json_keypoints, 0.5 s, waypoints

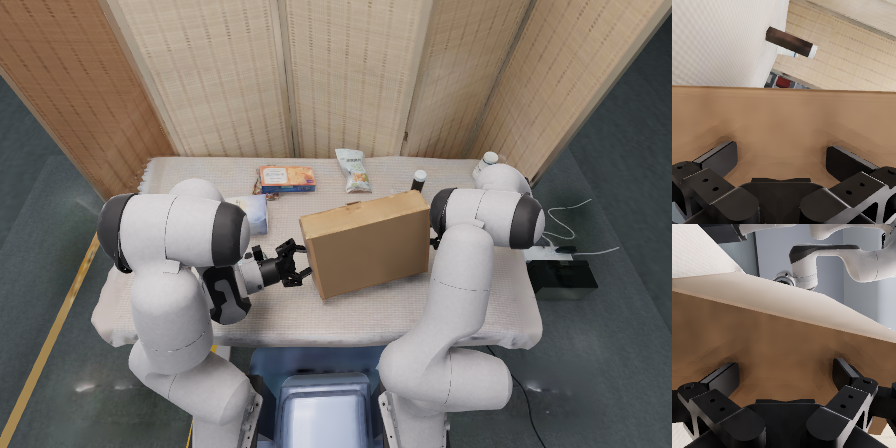R 448 -317 164, -11 99 0, 8 1 100, 85. L 365 32 153, 38 -92 -7, 35 7 93, 85. Camera -157 -24 1125, 55 -2 -83, 0 -100 2
{"right": {"points": [461.1, -436.6, 163.9, 443.8, -317.9, 111.2, 452.0, -316.7, 215.9]}, "left": {"points": [319.0, 142.3, 161.2, 383.3, 35.6, 201.6, 346.5, 28.0, 103.6]}}

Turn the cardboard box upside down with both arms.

{"right": {"points": [443.1, -424.6, 185.3, 418.3, -312.4, 122.4, 470.1, -299.4, 212.8]}, "left": {"points": [308.7, 130.4, 192.1, 397.6, 34.8, 203.2, 324.4, 15.9, 130.4]}}
